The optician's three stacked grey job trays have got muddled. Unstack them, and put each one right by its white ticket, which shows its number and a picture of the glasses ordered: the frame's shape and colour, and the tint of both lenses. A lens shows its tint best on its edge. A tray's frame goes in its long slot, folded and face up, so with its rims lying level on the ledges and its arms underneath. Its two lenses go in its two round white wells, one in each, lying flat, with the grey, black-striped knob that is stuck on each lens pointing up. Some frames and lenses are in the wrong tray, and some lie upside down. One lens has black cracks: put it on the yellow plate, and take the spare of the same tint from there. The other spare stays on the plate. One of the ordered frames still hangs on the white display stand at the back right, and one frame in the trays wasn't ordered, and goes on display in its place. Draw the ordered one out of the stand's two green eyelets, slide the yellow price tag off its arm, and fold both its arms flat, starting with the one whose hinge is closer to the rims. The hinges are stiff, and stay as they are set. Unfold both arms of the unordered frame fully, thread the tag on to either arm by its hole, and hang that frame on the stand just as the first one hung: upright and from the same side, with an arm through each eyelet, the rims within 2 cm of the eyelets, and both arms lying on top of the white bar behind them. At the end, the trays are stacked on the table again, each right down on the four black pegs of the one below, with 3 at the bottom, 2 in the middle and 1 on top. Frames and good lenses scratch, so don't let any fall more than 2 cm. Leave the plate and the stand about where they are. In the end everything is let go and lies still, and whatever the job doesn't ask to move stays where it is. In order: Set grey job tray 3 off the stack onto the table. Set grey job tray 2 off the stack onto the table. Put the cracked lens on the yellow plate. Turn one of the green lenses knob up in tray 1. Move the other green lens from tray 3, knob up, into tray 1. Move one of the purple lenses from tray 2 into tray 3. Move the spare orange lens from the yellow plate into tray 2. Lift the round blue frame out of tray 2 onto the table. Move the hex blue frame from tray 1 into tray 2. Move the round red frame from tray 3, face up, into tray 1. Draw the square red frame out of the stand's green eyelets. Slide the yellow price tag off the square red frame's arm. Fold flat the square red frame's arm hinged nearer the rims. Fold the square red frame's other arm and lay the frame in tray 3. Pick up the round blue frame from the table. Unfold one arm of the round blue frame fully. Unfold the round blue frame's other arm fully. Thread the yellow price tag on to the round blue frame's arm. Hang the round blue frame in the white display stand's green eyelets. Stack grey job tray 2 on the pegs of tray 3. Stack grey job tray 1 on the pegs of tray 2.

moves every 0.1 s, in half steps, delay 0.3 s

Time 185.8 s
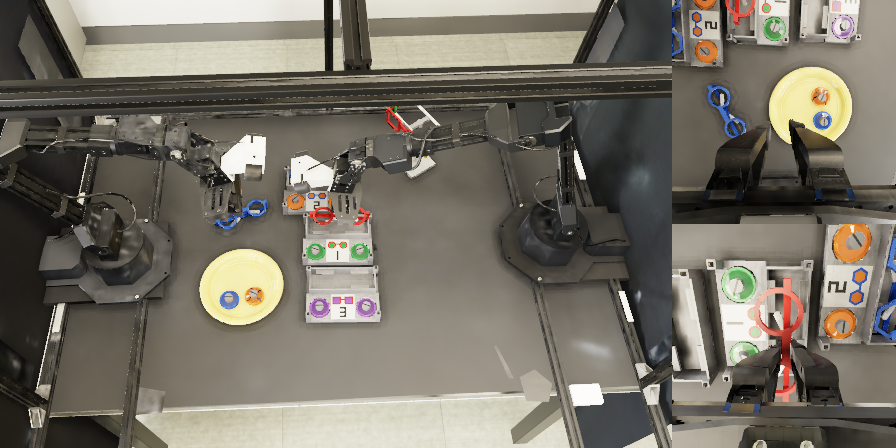C559 R500775423483599503498497600007 L454741404534594501505500400017

R488506509 L503496497
R488508509
R488506509
R490500509
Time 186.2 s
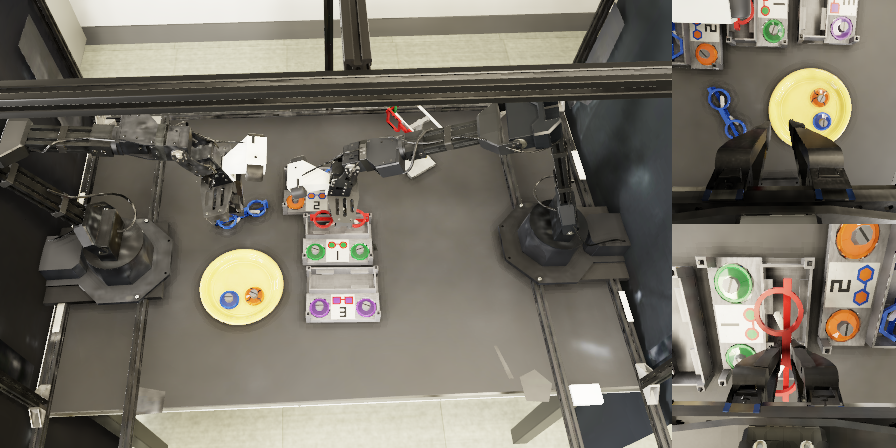C559 R500778424487599503498497600007 L454741404534594501504500400017

R492496510
R492494510
R492492510
R493490508
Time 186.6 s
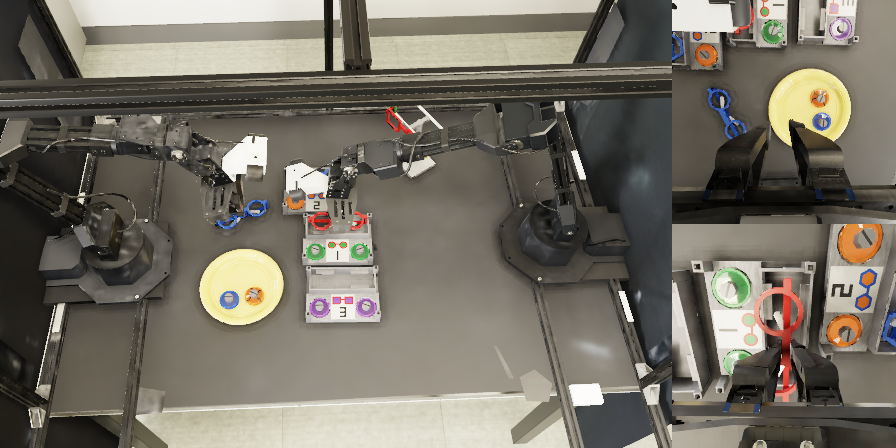C559 R499780424487599503498497600007 L455740404534594501503500400017

R493492508
R494492506
R496494505
R496496501
R498496499
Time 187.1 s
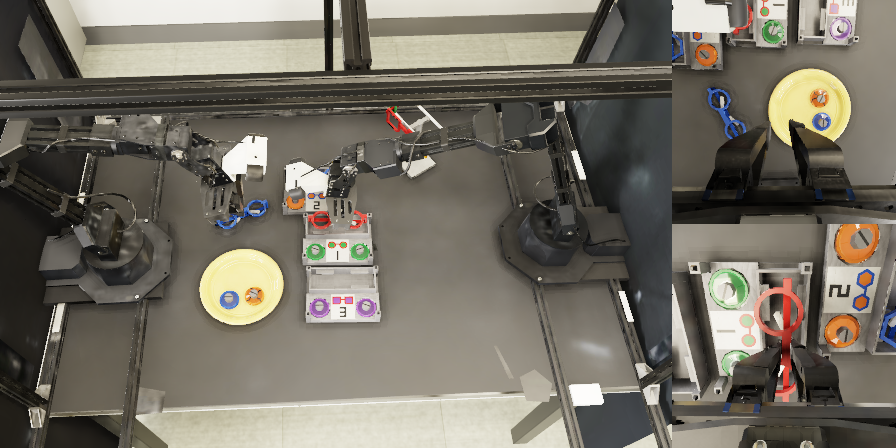C559 R499780425487599503498497600007 L455740404534594501504500400017

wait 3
R508504501501500496493
R515510501
R516516501
R515520501501500496493
R513520500
R513524500
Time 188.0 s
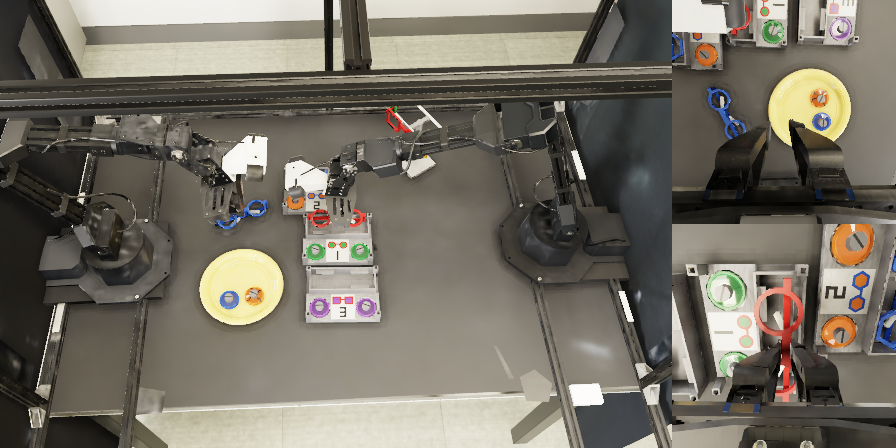C559 R498780425486599504498496600007 L455740404534594501504500400017

R513528498
R513530500
R513534498500500494493
R513534498500500494493
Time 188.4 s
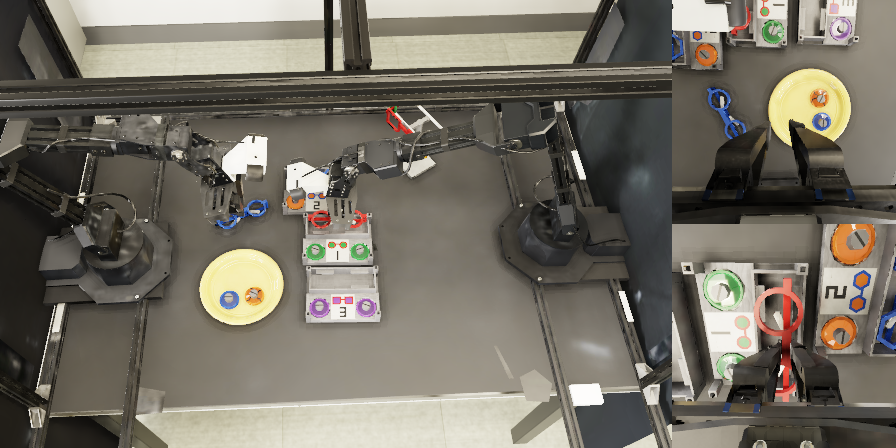C559 R499782426485599504498495600007 L455740404534594501504500400017

R513532498
R511528498
R511528498
R511528498
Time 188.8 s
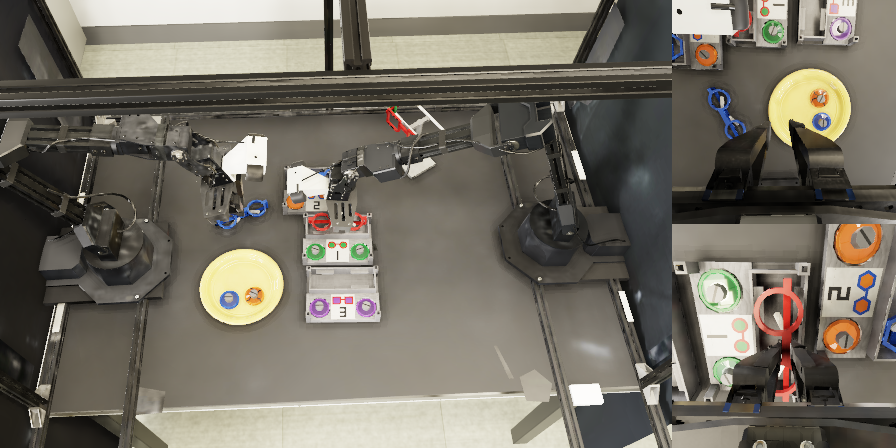C559 R499784426486599505497495600007 L455740404534594501504500400017

R507518498
R503508499501502498493
R500506500
R501506498
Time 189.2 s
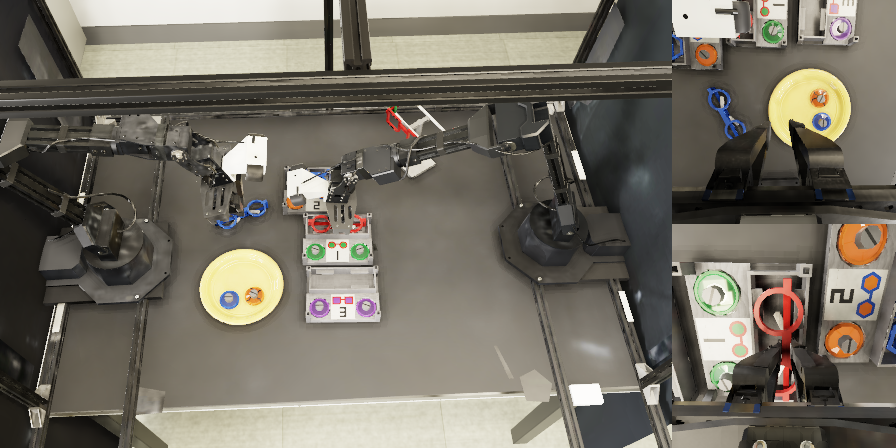C559 R499787426486599505497495600007 L455740404534594501504500400017

R501506498
R503506499
R501504498
R503506499
